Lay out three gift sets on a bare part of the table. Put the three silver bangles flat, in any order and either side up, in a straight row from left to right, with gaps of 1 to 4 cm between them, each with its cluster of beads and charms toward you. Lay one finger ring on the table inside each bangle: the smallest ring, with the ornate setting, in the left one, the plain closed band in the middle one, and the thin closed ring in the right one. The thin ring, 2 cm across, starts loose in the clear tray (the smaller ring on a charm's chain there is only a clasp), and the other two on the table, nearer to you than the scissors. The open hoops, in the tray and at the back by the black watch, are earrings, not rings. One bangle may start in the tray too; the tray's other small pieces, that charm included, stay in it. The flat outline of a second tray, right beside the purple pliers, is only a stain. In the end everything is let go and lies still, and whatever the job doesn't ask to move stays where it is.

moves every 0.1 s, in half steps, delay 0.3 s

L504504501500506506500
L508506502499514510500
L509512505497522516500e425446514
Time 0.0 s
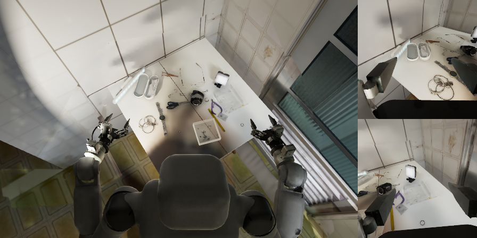C567 R595761363478525594597502523089e600773207 L432766367531528591595499468088e412770213

L507514506498526522500e411432520
L509520505497528526500
L507520506497528524500
L508518507497528524500
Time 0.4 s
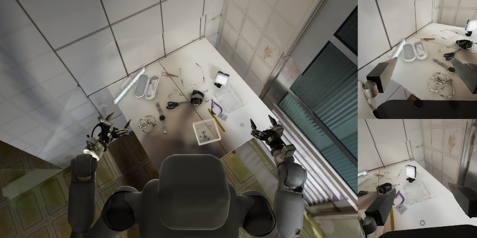C567 R595761363478525594597502523089e600773207 L435767368541532585588509454088e402764216

L508518509497528524500e437440544
L510516507497530524500e440440549
L509520505497530524500
L508516507499528525500
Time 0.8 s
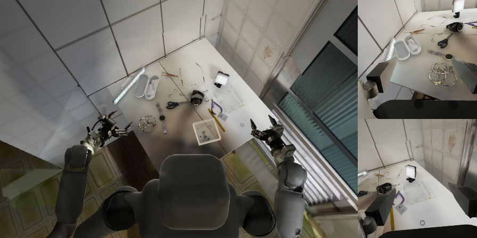C567 R595761363478525594597502523089e600773207 L438770369551541575574523437088e388753224

L510516509497528524500
L510516507497530524500
L508516509499530525500
L508516509497528524500
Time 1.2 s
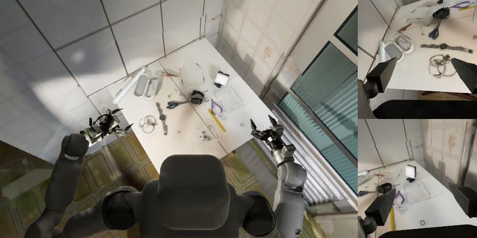C567 R595761363478525594597502523089e600773207 L441773370558553562553533422088e378740235

L508516507497528524500
L508516507499528525500
L508516507497528524500
L508516507497530524500
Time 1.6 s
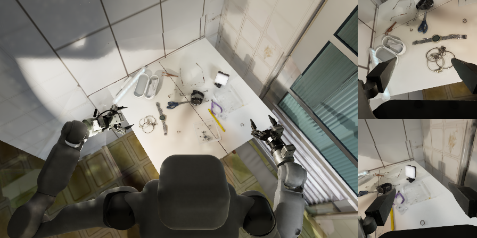C567 R595761363478525594597502523089e600773207 L443776371560564548528539413088e371725249

L508516507497530524500
L507520504497528524500
L507520504497528524500
L507520506497528526490
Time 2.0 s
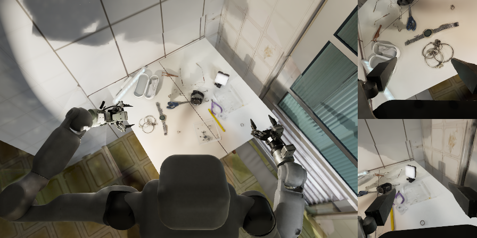C567 R595761363478525594597502523089e600773207 L446779372557574535502541409088e370706264

L508518509499530527490
L508516507499530525492
L509516505497530524500
L508514507497530524500
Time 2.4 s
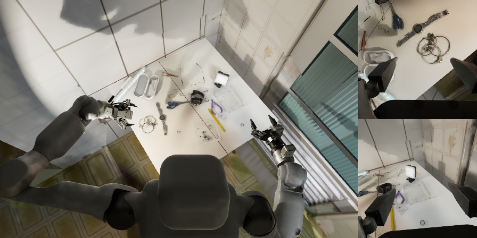C567 R595761363478525594597502523089e600773207 L448782373549584522475538411081e374690279

L510514509497528524500
L508514507497528524500
L509514505499530525500
L508512507500530523500
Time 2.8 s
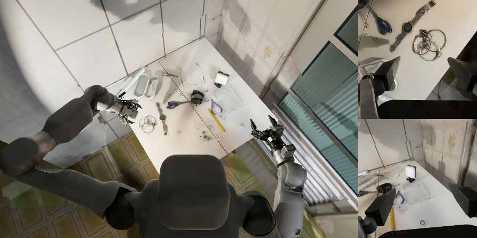C567 R595761363478525594597502523089e600773207 L451785374537592511450530418079e383679293

L509512505497530524500
L507512506497530524500
L508512507499530525500
L505512504499528525500
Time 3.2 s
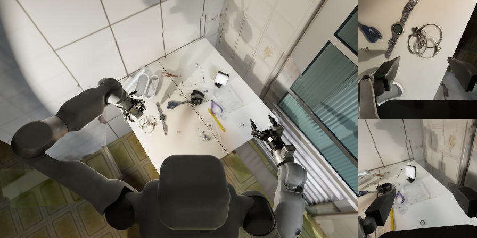C567 R595761363478525594597502523089e600773207 L452788375521598503429518432079e392673304

L508510502497530524500
L514522508494532519500
L523536513492534514500
L521544512488532511500
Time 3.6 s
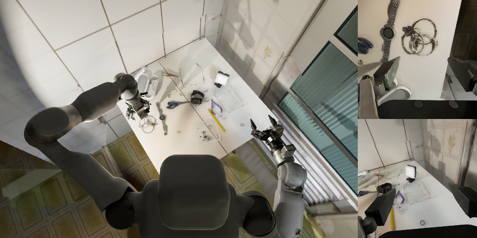C567 R595761363478525594597502523089e600773207 L453790376504600499414503449079e403670314

L519540512490530507500
L511526512493520504500
L508522507493516504500
L508520509494518507500
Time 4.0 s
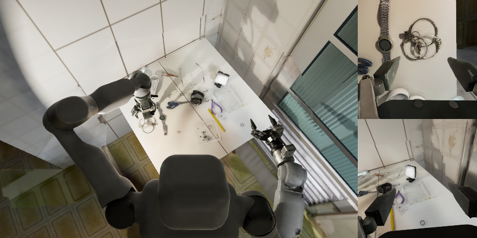C567 R595761363478525594597502523089e600773207 L458797378494600493404493471079e413671324

L508520507494516505500
L507516504495512503500e508526517
L503512503497508503500e499524510
L508512502498508501500
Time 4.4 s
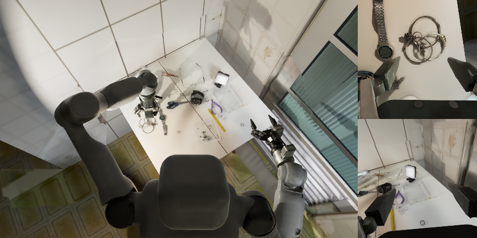C567 R595761363478525594597502523089e600773207 L460801379490599489402488484079e418675329

L505512504497510503500
L505512504495512503500
L505512504495510503500
L501508504
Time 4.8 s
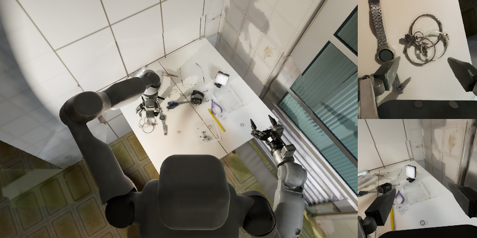C567 R595761363478525594597502523089e600773207 L460804380487598487401486490079e420679332

Le493510502
Le490508499
hold
hold
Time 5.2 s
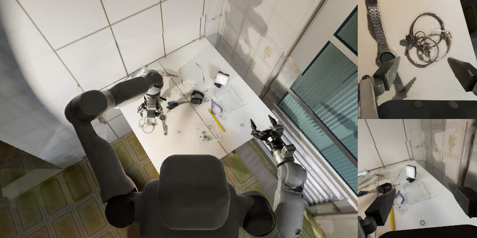C567 R595761363478525594597502523089e600773207 L461805380485598486401484495079e422680334

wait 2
L498506499
L497512497
L499512498
L499512496500502500500
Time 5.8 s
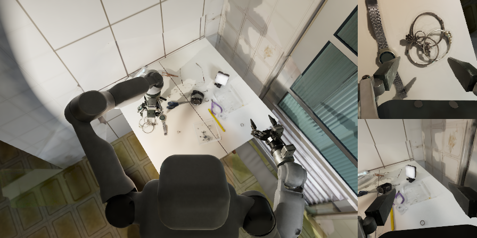C567 R595761363478525594597502523089e600773207 L461806380485598486401484495079e422681334

L499512496
L500512494e486514498
L499512496e485516500
L501514496501500498500
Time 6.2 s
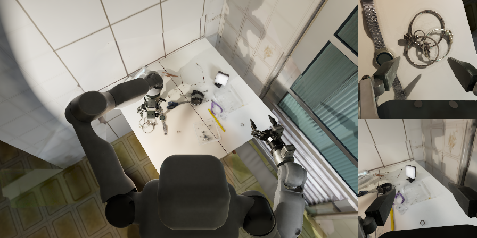C567 R595761363478525594597502523089e600773207 L461808380485598487401484496079e421683334

L501510496
L500510494
L501512496
L501512496
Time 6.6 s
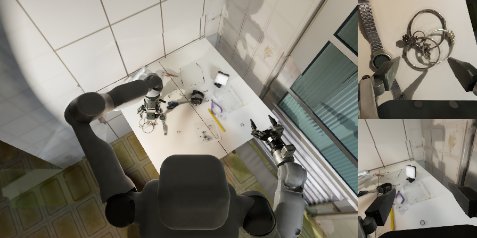C567 R595761363478525594597502523089e600773207 L460810380485598487401485496079e419685334

L501510498
L501506498
L501506498
L499506498
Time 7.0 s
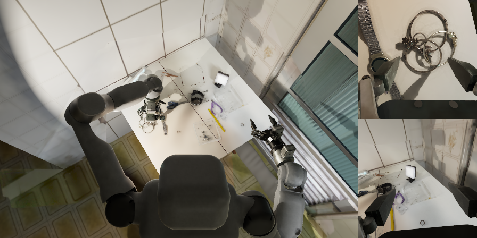C567 R595761363478525594597502523089e600773207 L460812379486598487401485496079e419687334

L499506498
L499506498
L501506498
L501506498e492512500
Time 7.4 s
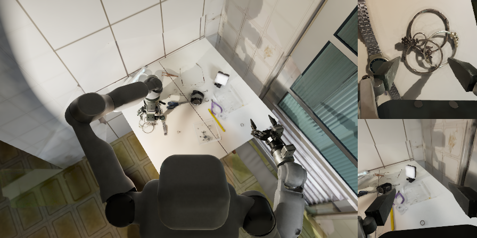C567 R595761363478525594597502523089e600773207 L460813379486598487401485496079e419687334

L499506498e492512500
L501506498
L500500500
hold
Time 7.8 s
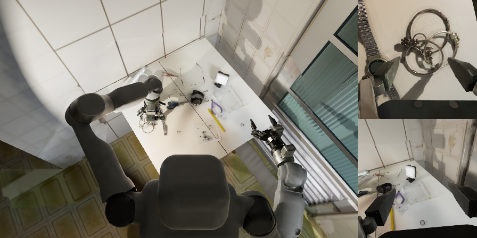C567 R595761363478525594597502523089e600773207 L460814379486598487401485496079e418688334

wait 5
L500500500500500500490
L500500500500500500490
L500500500500500500492
hold
hold
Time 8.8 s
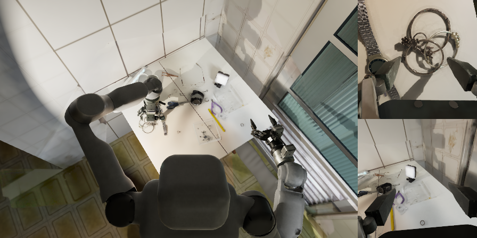C567 R595761363478525594597502523089e600773207 L460814379486598487401485496072e418689334

hold
hold
L496502499500500500460
L496502499500500500460
L496502499499500502460
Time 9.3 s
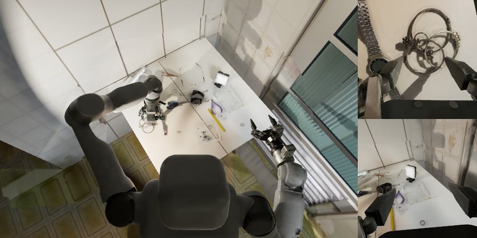C567 R595761363478525594597502523089e600773207 L460814379486598487401486496070e418689334

L497502497499500502460
L499502498500500500460
hold
hold
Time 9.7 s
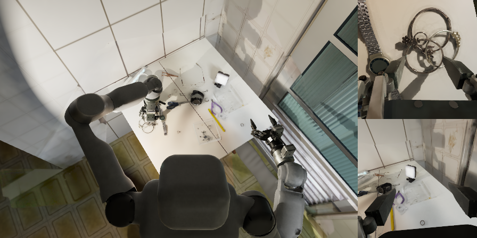C567 R595761363478525594597502523089e600773207 L460814379486598487401485496062e418688334

L499496498
L499490498
L500478500
L503468503
L505464504
L505466504
L505478504
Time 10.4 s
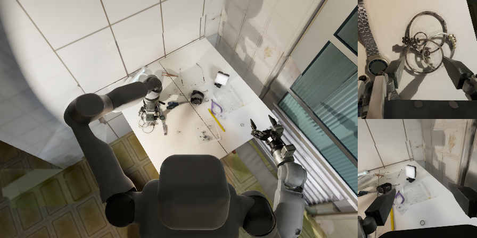C567 R595761363478525594597502523089e600773207 L459810379485598487401484496062e418686333

L505488504
L506494502
L506494502
L506494502
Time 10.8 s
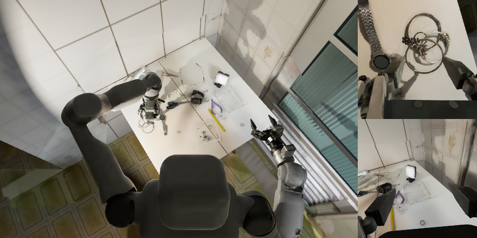C567 R595761363478525594597502523089e600773207 L459807379485598487401484496062e417684333

L506494502
L504496501
hold
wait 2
L505502483501508498490
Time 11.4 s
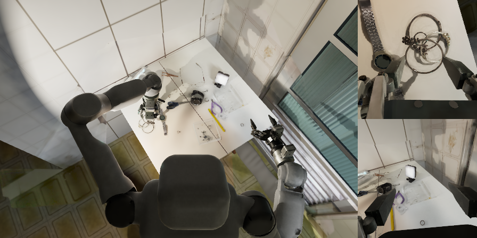C567 R595761363478525594597502523089e600773207 L459806379486598487401485496062e416684332

L511502464501516496490
L515504440502524492490
L521504429503530490490
L518504439500524494490
L518502439500524494490
L517502434502528492490
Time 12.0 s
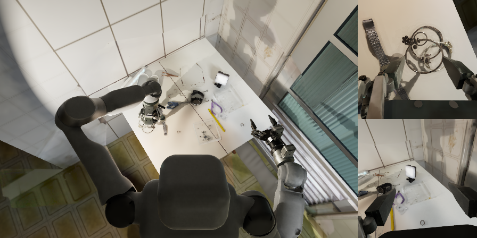C567 R595761363478525594597502523089e600773207 L462807368489599492401490513062e410684328

L516504438502522494490
L518504437502524494490
L519502435502528492490e479490477
L516504438500524492490e489484482
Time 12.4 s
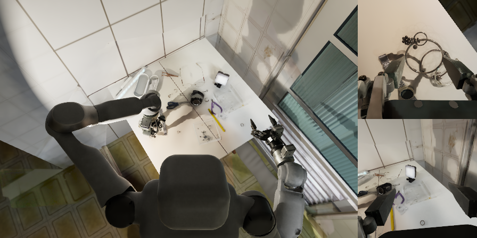C567 R595761363478525594597502523089e600773207 L465808358491599494404493527062e404684323

L512504439502524494490
L513504433502528494490
L514504444500522494490
L509510461499514496490e503486497
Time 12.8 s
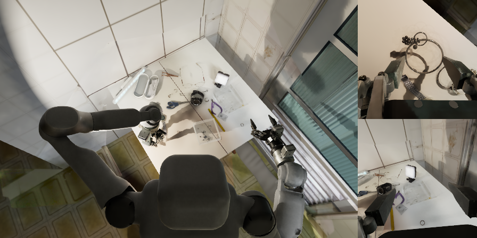C567 R595761363478525594597502523089e600773207 L468808347496600499410497544062e400683320

L506518471501510498490e515482504
L499528481500506500490
L499534489
L497528495e524490517
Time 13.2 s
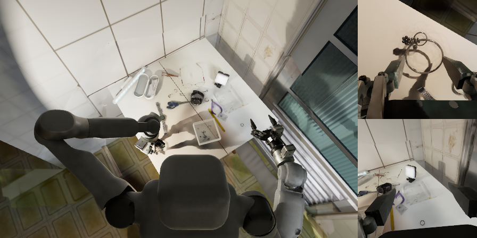C567 R595761363478525594597502523089e600773207 L470810338499600500416500555062e399683318

L499516498e531474515
L494506505
L493506504501500502519
L495508503501500502519
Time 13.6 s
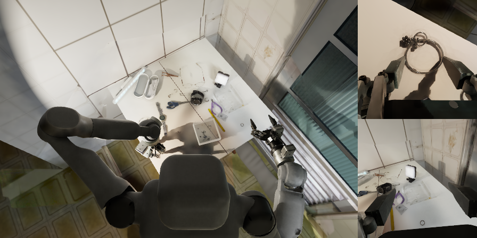C567 R595761363478525594597502523089e600773207 L471814337500600499417501555062e401682320

L495502503499500502516e525472507
L498496499500500500506e528462504
L492478506
L494468498
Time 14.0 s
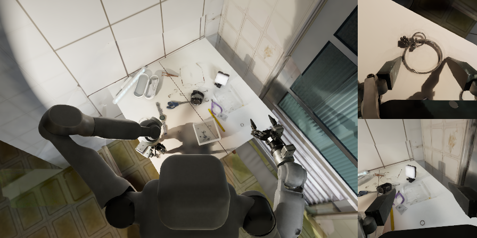C567 R595761363478525594597502523089e600773207 L471815336500600498417501556079e404679321

L500478500e509472490
L499492502e513482500
hold
hold
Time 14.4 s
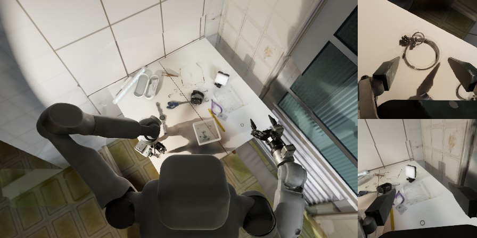C567 R595761363478525594597502523089e600773207 L471810337500600500417500555080e406673320

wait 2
L491496518
L483490537
L474486561e510476493
L470488568e520470495
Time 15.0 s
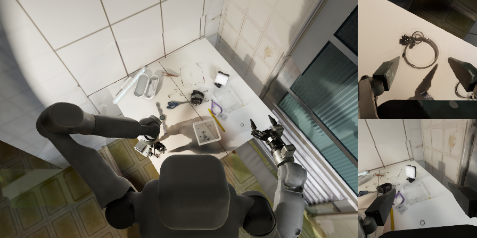C567 R595761363478525594597502523089e600773207 L469810339500600499417500556080e408670319

L466488567
L466494565501498498500
L467500570500498494500e502496499
L468502568500498494500e513492504
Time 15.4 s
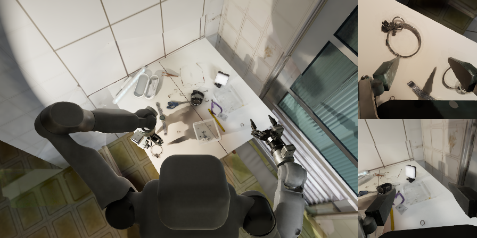C567 R595761363478525594597502523089e600773207 L464807350500600499417501556080e409667318

L464502567501498496500
L470504560
L475506551501498496500e521494512
L482504541e535482514
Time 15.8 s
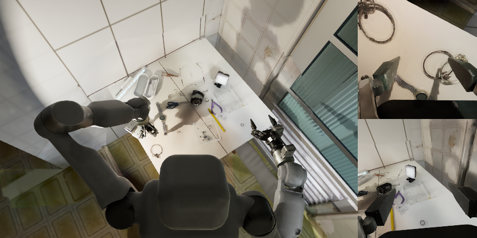C567 R595761363478525594597502523089e600773207 L459807361504600498418504557080e410667318

L479502529500500500500
L485502525
L488504521501498498500e536484513
L491502518e548476514
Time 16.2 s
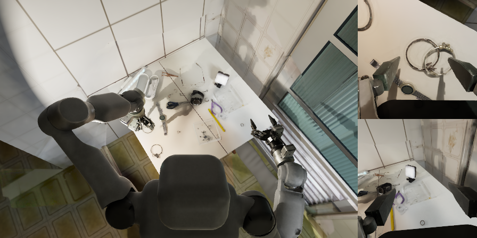C567 R595761363478525594597502523089e600773207 L456808369507600498418507556080e414666320

L485500516
L487500517
L491502516501500498500e538488511
L492504514e550484515
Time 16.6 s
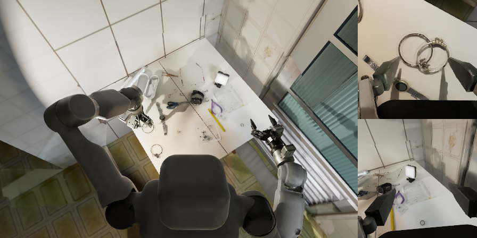C567 R595761363478525594597502523089e600773207 L454809373508600499417507556080e420663323

L486500513
L491500508
L497500503e513496504
Le513496504
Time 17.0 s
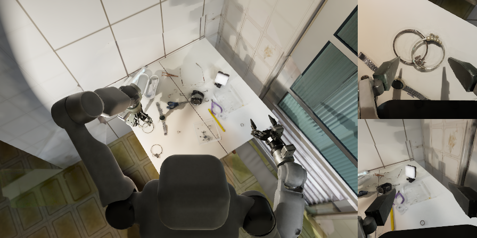C567 R595761363478525594597502523089e600773207 L453809375509600498417508556080e425662324

L497498503
hold
hold
hold
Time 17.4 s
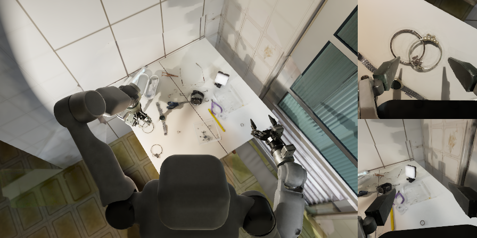C567 R595761363478525594597502523089e600773207 L453809375509600498417508556080e426661324

hold
L499506502
L499512502
L500512500e526500512
L500512500e530500513
L496514501
L496512499
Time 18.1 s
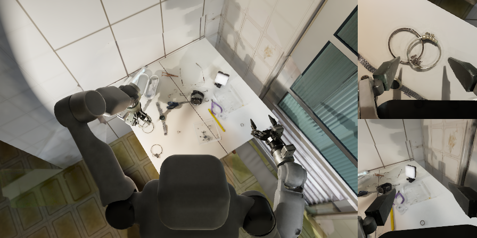C567 R595761363478525594597502523089e600773207 L453811376509600499417508556080e427662325

L501512496
L502512499
L502514499
L502512499e514504508
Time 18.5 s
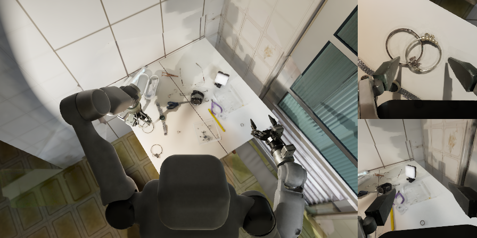C567 R595761363478525594597502523089e600773207 L452812376509600499417508556080e430662327

L502508499e515502506
L499506498
L499508498
L501508498
